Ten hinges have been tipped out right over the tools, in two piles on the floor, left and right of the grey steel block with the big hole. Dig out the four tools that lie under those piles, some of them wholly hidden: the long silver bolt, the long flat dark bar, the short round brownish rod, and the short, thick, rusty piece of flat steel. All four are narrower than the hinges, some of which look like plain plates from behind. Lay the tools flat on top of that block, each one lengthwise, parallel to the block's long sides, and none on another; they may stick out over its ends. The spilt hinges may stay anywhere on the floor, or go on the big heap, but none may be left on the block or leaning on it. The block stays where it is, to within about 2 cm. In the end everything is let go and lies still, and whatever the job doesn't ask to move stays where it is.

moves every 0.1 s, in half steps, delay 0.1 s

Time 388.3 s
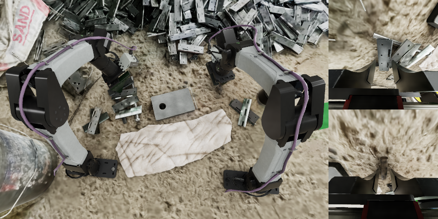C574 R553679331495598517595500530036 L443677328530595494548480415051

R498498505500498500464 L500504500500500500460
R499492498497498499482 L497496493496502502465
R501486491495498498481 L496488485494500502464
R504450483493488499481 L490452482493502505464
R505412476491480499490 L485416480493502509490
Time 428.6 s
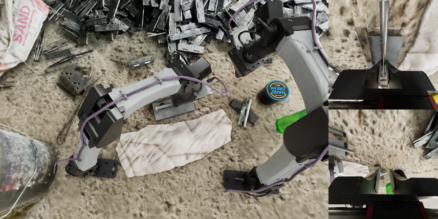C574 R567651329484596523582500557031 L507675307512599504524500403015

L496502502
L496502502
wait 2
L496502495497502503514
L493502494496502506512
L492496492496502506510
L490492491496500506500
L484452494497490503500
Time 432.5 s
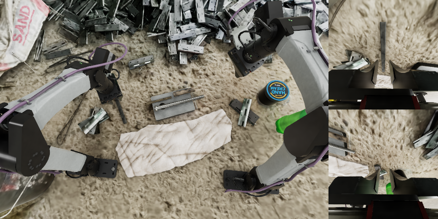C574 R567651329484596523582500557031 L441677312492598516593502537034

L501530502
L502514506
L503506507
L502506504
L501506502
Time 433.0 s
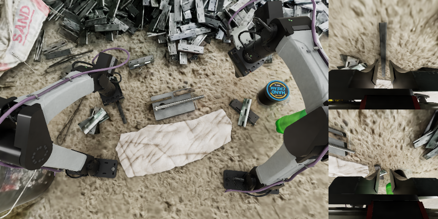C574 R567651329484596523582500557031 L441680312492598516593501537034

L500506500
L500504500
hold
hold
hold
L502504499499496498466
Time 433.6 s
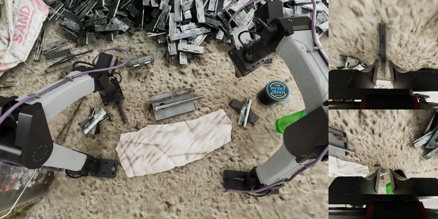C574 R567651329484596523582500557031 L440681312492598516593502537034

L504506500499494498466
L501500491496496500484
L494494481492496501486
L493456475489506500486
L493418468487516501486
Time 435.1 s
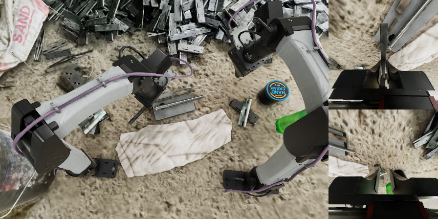C574 R567651329484596523582500557031 L485660300511599509562500421014

L641504469501592491490
L621518483503568488490
L559528501501536493490
L521528519505514496490
L508508523505504496490
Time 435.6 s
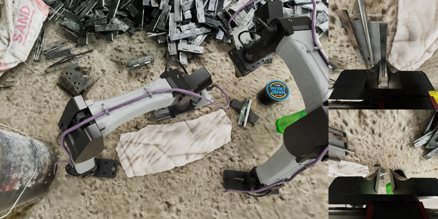C574 R567651329484596523582500557031 L505668295514599503525499403014

L504496520504502494490
L501494517
L500494515
L497494514
L497492514
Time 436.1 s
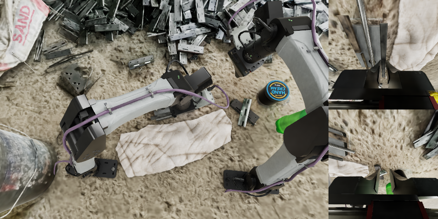C574 R567651329484596523582500557031 L506668295515599504524500403014

L498492512
L501492506
L503494501
L504492500
L504494500
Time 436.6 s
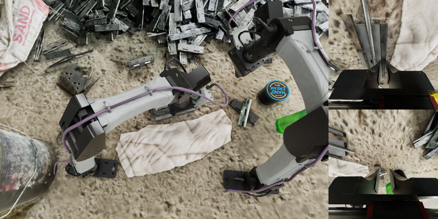C574 R567651329484596523582500557031 L505668297516599504524500403014

L504494500
L504494500
L504494500
L504494500
L504494500
L504494500
L504494500
L516512506
L529530511502498495490
L521544508501500497490
L506558499
L495550493
L491542489496500506490
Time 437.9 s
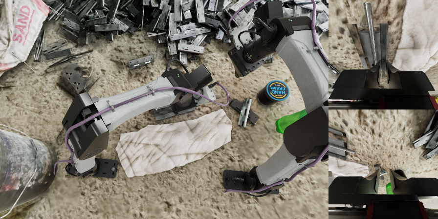C574 R567651329484596523582500557031 L508672299519598506524502403014

L494530492496500506490
L495526493496500506490
L492528492496500506490
L492528492496500506490
L493524494496500506490
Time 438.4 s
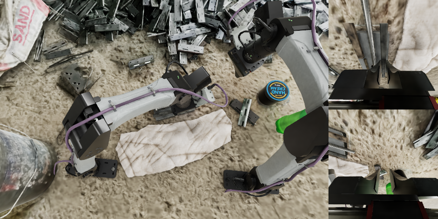C574 R567651329484596523582500557031 L508673299519598506524501403014

L493518494
L493512494
L494504496
L497500497
hold
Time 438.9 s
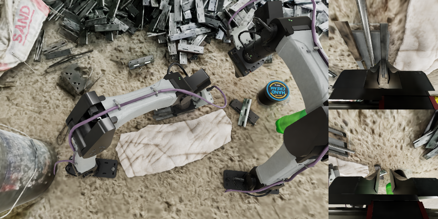C574 R567651329484596523582500557031 L507676298516599505524501403014

hold
L497500499500498500514
L498502501500496500512
L493496499498496501510
L491488493496498502500
L496454495500498496500
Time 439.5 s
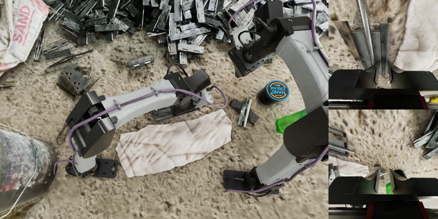C574 R567651329484596523582500557031 L507676298516599505524501403026

L502418499503498486500
L501386502510500467500
L501362502515502450500
L480374493516500452500
L468404487512500458500
L472452480507502475500
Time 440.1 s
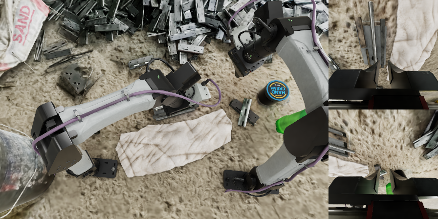C574 R567651329484596523582500557031 L503659296533594510525501403026

L478484475501504491500
L494490487502504495500
L505486496502504495500
L506482499503502492500
L507480501503502492500
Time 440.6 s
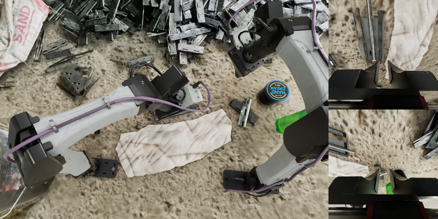C574 R567651329484596523582500557031 L498658293536593509526500403026

L507480501503502492500
L507480501503502492500
L507480501503502492500
L505482502504502494500
L505488502505502496500
L503496503
L503500503
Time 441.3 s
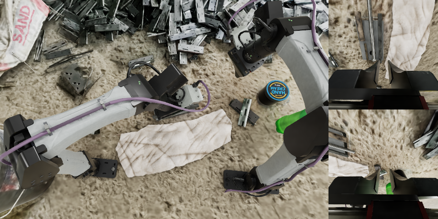C574 R567651329484596523582500557031 L499655293539592510525500403026

hold
hold
hold
hold
hold
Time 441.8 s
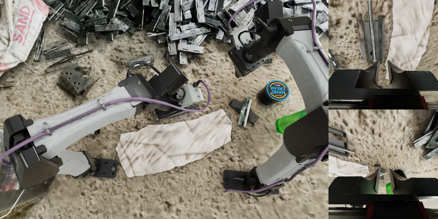C574 R567651329484596523582500557031 L499655293539591511525501403026

hold
hold
hold
hold
hold
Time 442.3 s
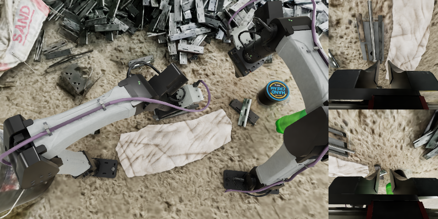C574 R567651329484596523582500557031 L499655293539591511525501403026

hold
hold
hold
hold
hold
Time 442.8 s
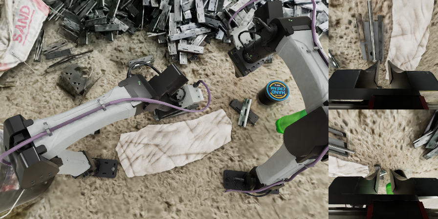C574 R567651329484596523582500557031 L499655293539591510525501403026

done
